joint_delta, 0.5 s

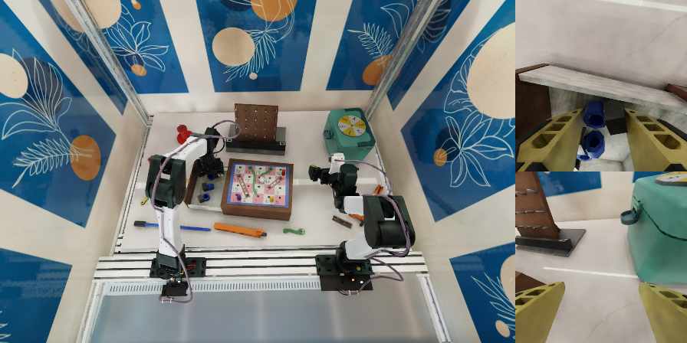R joints 0 88 22 41 -12 3, 380 -273 90, 88 20 -42, 16 -98 -13, 93. L joints -14 121 89 -57 0 -20, 382 202 29, 0 0 -100, 12 -99 0, 49. Camera -146 7 973, 50 0 -87, -2 -100 -1

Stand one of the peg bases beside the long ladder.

L505402559352522475458
